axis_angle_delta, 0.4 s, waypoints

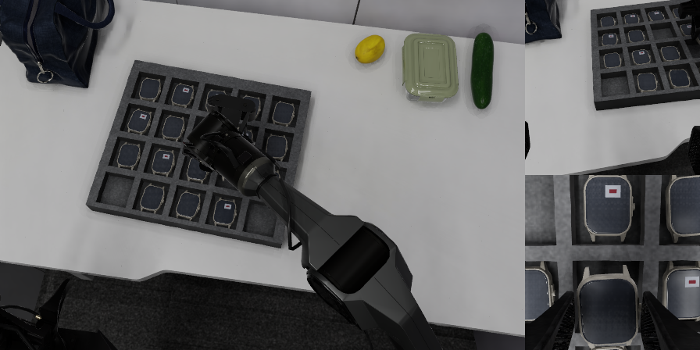R 355 59 79, 23 -3 -97, -9 -100 1, 38. L 95 290 241, 82 -9 -57, -18 -98 -10, 100. Camera 16 -40 936, 35 5 -93, 13 -99 0

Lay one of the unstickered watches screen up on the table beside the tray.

right position: 1.8 -13.6 0.9; rotation: 0.30 0.69 -0.66 0.3; gripper: 2.5
